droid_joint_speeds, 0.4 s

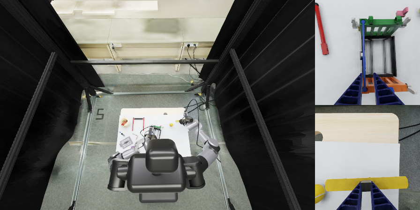R joints -37 -52 50 -72 -55 35 -65, 473 -300 73, 51 14 -85, 11 -99 -10, 16. L joints -18 25 -54 -116 -1 81 37, 305 41 116, 49 -14 -86, -21 -98 4, 20. Camera 40 -1 1440, 42 -1 -91, -2 -100 1

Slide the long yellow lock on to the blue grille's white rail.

[0.40, -0.28, -0.19, -0.67, -0.04, -0.13, 0.36, 1.00, 0.03, 0.03, 0.19, -0.29, 0.31, -0.05, -0.02, 0.80]
